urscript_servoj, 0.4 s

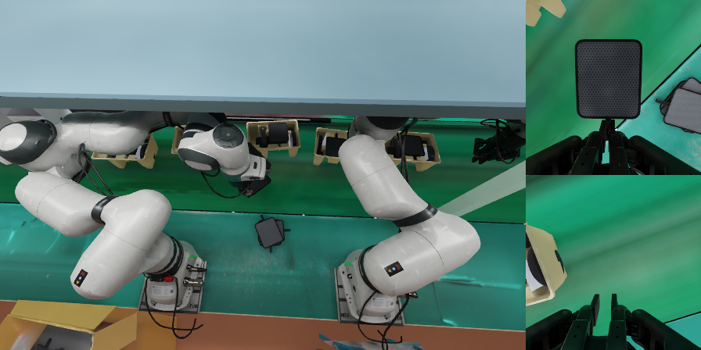R joints -154 -81 85 -118 80 89 -73, 379 -740 158, 0 0 -100, -34 -94 0, 20. L joints -114 -86 82 -162 84 90 -50, 243 110 121, 5 1 -100, -74 -67 -4, 7. Camera -107 -3 919, 46 4 -89, 5 -100 -2
servoj([-2.6841, -1.4205, 1.4844, -2.0564, 1.3956, 1.5617, -1.2675]) # right
rq_move(199) # right
servoj([-1.9906, -1.5018, 1.4377, -2.8342, 1.4675, 1.5731, -0.8688]) # left
rq_move(235) # left

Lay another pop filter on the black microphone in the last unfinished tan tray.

servoj([-1.8839, -1.4870, 1.3625, -2.7830, 1.3812, 1.5626, -0.7954]) # left
rq_move(255) # left
